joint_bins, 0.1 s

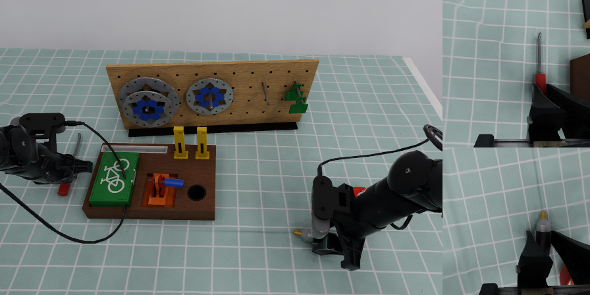R joints 14 97 -42 36 35 -95, 262 -163 18, 6 35 -94, 98 -19 -1, 39. L joints 2 104 -52 -9 15 10, 391 331 17, 44 2 -90, 5 -100 0, 18. Camera 34 32 551, 63 -2 -78, 0 -100 3

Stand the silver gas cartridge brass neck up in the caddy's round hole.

133 129 124 115 130 145 101 128 128 128 128 128 128 0
